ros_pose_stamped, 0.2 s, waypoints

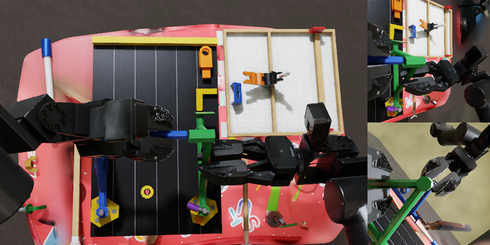R 329 -91 132, 0 100 -1, 79 0 -62, 14. L 374 -17 191, 1 -70 -71, -100 -1 -1, 14. Camera 301 7 858, 14 -8 -99, -1 -100 8
right_pose: {position: {x: 0.3294, y: -0.0913, z: 0.1320}, orientation: {x: -0.638, y: -0.312, z: -0.306, w: 0.634}}
right_gripper: {position: 0.0139}
left_pose: {position: {x: 0.3742, y: -0.0171, z: 0.1910}, orientation: {x: 0.655, y: -0.653, z: 0.274, w: 0.265}}
left_gripper: {position: 0.0141}

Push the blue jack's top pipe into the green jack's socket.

right_pose: {position: {x: 0.3294, y: -0.0914, z: 0.1321}, orientation: {x: -0.638, y: -0.312, z: -0.306, w: 0.634}}
right_gripper: {position: 0.0000}
left_pose: {position: {x: 0.3708, y: -0.0160, z: 0.1910}, orientation: {x: 0.656, y: -0.652, z: 0.273, w: 0.265}}
left_gripper: {position: 0.0000}
